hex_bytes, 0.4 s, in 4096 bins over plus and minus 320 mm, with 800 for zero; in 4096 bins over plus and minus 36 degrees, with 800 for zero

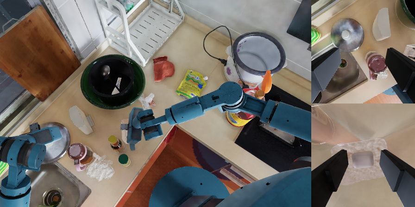R -123 1037 282, -29 96 4, 5 -3 100, 45. L -395 792 192, -13 94 32, 93 0 37, 63. Camera 1074, 0 92 38, 100 0 0

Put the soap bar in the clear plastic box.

7FF8037F97F280C7E16788008008008008008001D3
